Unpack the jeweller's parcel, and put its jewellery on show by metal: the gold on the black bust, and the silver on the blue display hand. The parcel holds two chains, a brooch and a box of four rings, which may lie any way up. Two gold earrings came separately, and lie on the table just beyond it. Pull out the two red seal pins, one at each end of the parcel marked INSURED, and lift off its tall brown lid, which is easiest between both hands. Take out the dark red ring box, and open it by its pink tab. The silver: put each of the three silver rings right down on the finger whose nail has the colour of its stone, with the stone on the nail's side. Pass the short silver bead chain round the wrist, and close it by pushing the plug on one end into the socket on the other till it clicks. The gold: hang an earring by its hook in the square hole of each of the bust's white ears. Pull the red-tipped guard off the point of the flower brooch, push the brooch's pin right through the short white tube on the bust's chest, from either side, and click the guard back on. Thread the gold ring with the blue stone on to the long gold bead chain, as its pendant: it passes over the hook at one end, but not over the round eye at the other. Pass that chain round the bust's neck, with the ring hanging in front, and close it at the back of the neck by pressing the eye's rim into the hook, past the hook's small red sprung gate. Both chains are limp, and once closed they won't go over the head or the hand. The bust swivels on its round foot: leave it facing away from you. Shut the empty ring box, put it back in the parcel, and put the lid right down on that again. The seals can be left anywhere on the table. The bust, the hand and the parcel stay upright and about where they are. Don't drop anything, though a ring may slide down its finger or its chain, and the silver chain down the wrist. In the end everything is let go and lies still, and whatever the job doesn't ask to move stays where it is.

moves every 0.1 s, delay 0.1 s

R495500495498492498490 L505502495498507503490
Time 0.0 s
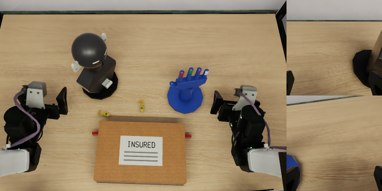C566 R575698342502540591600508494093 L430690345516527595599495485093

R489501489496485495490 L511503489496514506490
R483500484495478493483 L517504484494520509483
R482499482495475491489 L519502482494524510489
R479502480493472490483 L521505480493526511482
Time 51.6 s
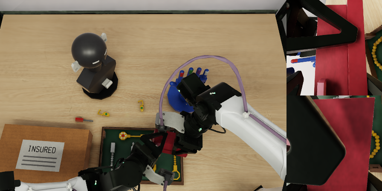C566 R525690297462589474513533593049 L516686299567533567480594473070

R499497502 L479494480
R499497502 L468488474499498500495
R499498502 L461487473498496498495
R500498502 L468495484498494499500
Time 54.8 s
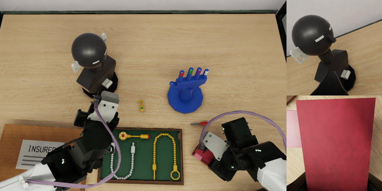C566 R559710289482598511562502579049 L473661330500522598595532493000

R505508499 L481505516492485487500
R504505500 L483506514493486489500
R502501502 L484506513493487490500
R501500501 L484504515493487490500
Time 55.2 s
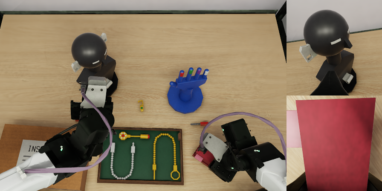C566 R560712289484598510561502579049 L469660334492527596598518503000

L487503512495490493500
L489504509495492494500
L491506507495493496500
L491505509495493495500
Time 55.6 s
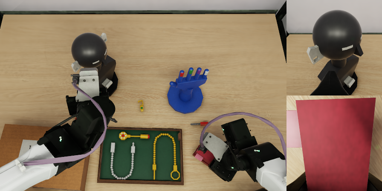C566 R560712289484598511561501579049 L465659337484532594599508514000

L492504510495493495500
L492504509495494495500
L492504509495494495500
L494505507496496497500
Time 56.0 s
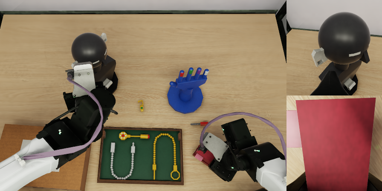C566 R560712289484598511561501579049 L463658340481534592598502520000

L496506505496497499500
L498507503496499500500
L499507503497499501500
L499505503
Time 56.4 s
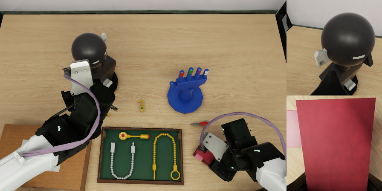C566 R560712289484598511561501579049 L462658340480536591598500522000

L499505504
L499504503
L499502502
hold
